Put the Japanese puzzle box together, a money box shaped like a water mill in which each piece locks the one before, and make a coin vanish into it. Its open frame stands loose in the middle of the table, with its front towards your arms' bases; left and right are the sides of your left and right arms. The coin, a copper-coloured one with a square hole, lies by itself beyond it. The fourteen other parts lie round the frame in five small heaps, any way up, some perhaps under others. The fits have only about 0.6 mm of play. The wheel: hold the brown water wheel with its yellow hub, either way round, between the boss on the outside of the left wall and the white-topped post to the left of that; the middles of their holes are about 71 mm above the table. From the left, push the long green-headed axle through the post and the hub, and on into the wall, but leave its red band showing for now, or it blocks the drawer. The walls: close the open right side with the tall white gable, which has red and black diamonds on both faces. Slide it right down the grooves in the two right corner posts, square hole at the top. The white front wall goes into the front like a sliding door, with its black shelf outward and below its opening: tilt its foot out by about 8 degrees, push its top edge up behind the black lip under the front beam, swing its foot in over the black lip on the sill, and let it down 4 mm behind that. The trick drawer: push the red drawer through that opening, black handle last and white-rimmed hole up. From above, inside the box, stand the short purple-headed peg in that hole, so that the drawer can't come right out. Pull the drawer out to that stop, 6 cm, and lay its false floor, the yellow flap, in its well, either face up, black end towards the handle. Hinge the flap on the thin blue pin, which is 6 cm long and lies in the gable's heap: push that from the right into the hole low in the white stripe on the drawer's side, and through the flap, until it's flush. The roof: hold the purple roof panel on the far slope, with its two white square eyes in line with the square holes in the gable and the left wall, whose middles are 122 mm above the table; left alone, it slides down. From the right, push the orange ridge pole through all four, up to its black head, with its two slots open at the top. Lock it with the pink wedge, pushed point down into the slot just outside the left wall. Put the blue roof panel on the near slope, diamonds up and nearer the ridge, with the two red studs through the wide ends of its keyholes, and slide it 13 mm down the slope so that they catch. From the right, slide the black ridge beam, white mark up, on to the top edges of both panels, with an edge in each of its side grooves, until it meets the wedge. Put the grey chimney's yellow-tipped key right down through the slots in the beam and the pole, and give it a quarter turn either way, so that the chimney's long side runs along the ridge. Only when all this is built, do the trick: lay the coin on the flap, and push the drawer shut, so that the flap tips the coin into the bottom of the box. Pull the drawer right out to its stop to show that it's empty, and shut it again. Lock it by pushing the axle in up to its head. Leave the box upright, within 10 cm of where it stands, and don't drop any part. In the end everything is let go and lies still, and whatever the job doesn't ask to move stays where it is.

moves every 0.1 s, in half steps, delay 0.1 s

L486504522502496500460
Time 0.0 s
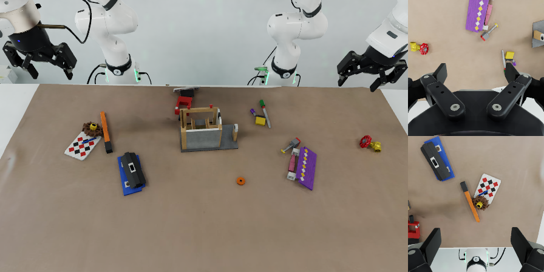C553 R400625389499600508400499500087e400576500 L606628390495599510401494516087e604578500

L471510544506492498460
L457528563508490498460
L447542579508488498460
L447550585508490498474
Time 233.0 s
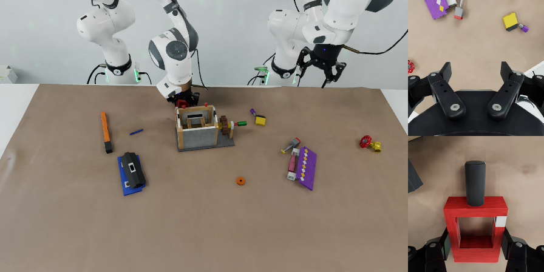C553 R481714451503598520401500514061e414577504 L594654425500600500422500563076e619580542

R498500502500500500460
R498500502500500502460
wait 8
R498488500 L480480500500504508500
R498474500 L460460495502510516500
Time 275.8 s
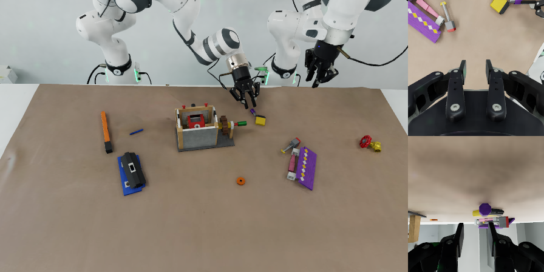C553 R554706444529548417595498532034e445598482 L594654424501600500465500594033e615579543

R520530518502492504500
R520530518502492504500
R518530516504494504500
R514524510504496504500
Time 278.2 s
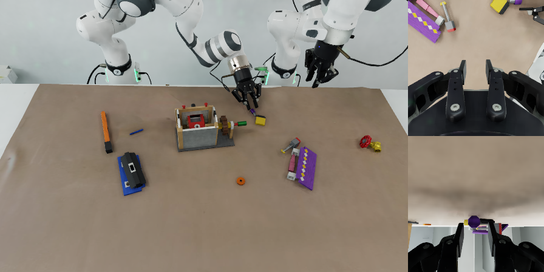C553 R556710446530550419594500535034e447601482 L594654424501600500465500594033e615579542

R500504490
R500504492
R502502494
R504502496
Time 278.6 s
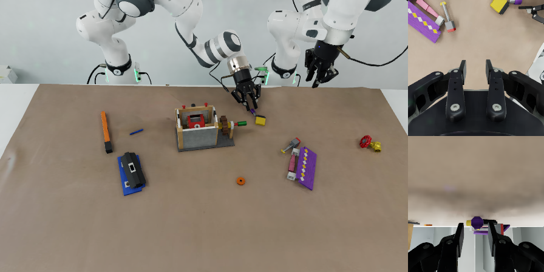C553 R556711445530550419594500535034e447601481 L594654424501600500465500594033e615579542

R504502498
R504502498
R504502498
R504502498
R504502498
R504502498
R504500500
R504500500
R506500500
R504500500
R504500500
R504500500
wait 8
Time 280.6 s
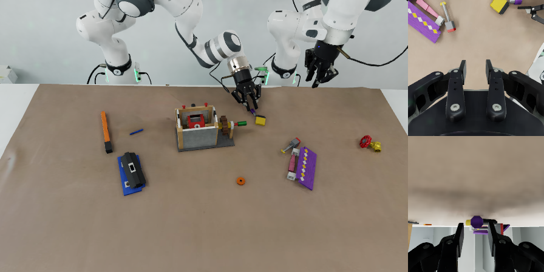C553 R556711445530550419594500535034e447601481 L594654424501600500465500594033e615579542

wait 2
R500504498
R502506496
R502506494
R504508494
R504508494
R506510496
R506510498
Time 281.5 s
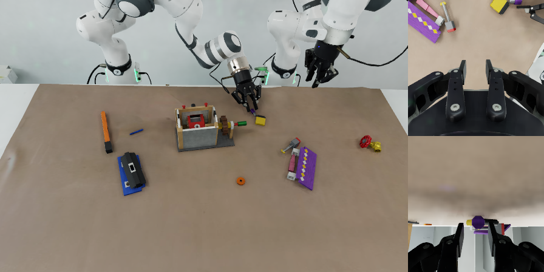C553 R556711444530550419594500535034e447601481 L594654424501600500465500594033e615579542

R506510498
R504508500
R504506500
R504506500
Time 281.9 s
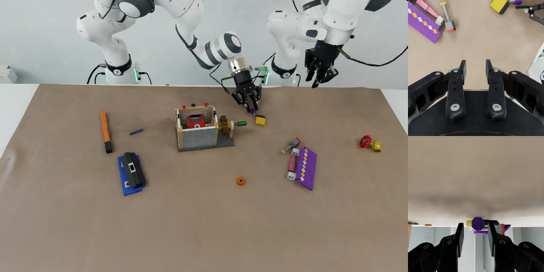C553 R557711444530550419594500535034e447601481 L594654424501600500465500594033e615579542

R504506500
R504506500
R502506500
hold
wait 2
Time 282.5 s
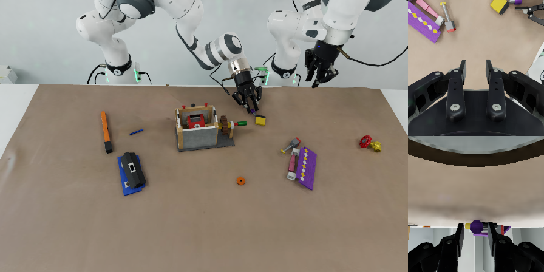C553 R557712444530550419594500535034e448602480 L594654424501600500465500594033e615579542

hold
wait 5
R500498502498500500466
R500498502498500500466
R498498502498500500468
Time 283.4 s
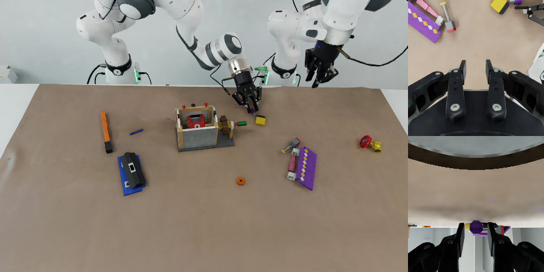C553 R557712444530550419594500535016e448602480 L594654424501600500465500594033e615579542

R498498500500500500485
R498498500500500500485
R498498500500500500485
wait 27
R498488500
R500476500
R500452500
R498436500502502498490
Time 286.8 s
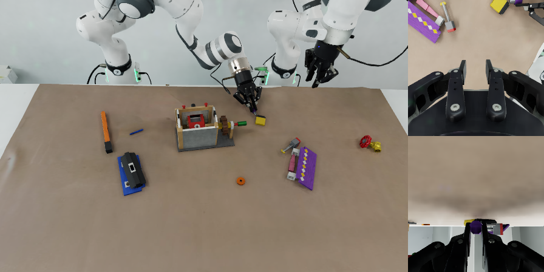C553 R558709443531549419593500536016e446600481 L594654424501600500465500594033e615579542

R486426498510510488490
R478420494516518478490
R468424490520524468490
R464430487525530462490
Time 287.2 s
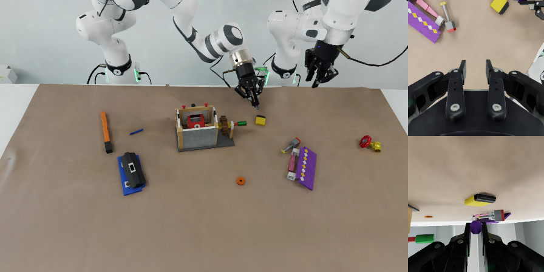C553 R557697442530551419595492530016e441595484 L594654424501600500465500594033e615579542

R462440487525532460490
R462444489527532458490
R464446489527534456490
R464448489527534456490
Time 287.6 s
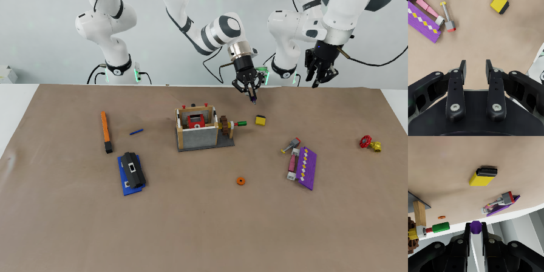C553 R552689439528555421595471514016e434588488 L594654424501600500465500594033e615579542

R462448487525536456490
R462448487525536458490
R462450487525536458490
R464452485525538456490
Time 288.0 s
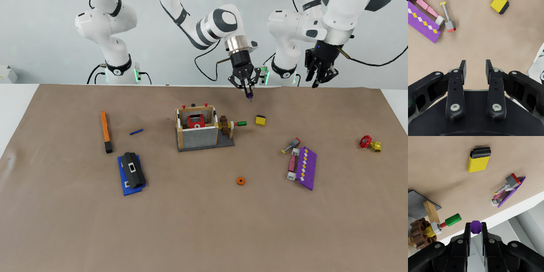C553 R546682437526559423588453494016e428583494 L594654424501600500465500594033e615579542

R464454485523538456490
R464454485523538456490
R464458485523538456490
R464458485523540456490
